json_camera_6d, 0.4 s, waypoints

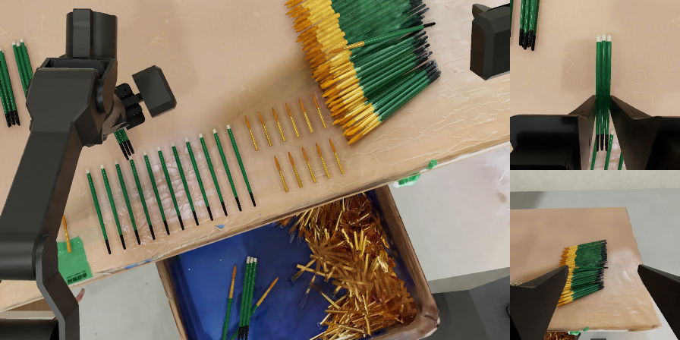R 279 -179 587, -25 -55 80, 95 -30 9, 86. L -208 -72 807, -11 1 99, 90 -43 11, 13. Camera 805, 0 -25 -97
{"right": {"position": [0.279, -0.179, 0.587], "rotation": [-0.189, -0.781, -0.595, 0.949, -0.301, 0.093], "gripper": 0.086}, "left": {"position": [-0.208, -0.072, 0.807], "rotation": [-0.427, -0.903, -0.041, 0.897, -0.429, 0.106], "gripper": 0.013}}

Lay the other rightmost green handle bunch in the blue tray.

{"right": {"position": [0.279, -0.179, 0.587], "rotation": [-0.189, -0.781, -0.596, 0.949, -0.300, 0.093], "gripper": 0.086}, "left": {"position": [-0.206, -0.069, 0.802], "rotation": [-0.429, -0.902, -0.042, 0.895, -0.431, 0.116], "gripper": 0.007}}
